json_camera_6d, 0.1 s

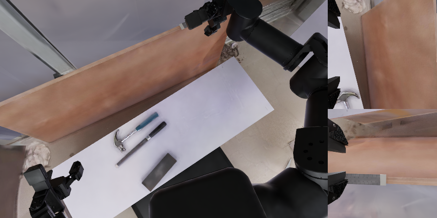R 168 -357 971, -13 -6 99, -42 -90 -11, 36. L -376 211 863, -19 -37 91, 95 -31 7, 82. Camera 1148, 0 -21 -98
{"right": {"position": [0.168, -0.357, 0.971], "rotation": [-0.897, 0.432, -0.092, -0.422, -0.900, -0.108], "gripper": 0.036}, "left": {"position": [-0.376, 0.211, 0.863], "rotation": [-0.260, -0.875, -0.409, 0.947, -0.314, 0.069], "gripper": 0.082}}

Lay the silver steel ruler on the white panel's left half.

{"right": {"position": [0.194, -0.400, 0.976], "rotation": [-0.904, 0.417, -0.089, -0.408, -0.907, -0.105], "gripper": 0.036}, "left": {"position": [-0.376, 0.211, 0.863], "rotation": [-0.260, -0.875, -0.409, 0.947, -0.314, 0.069], "gripper": 0.082}}
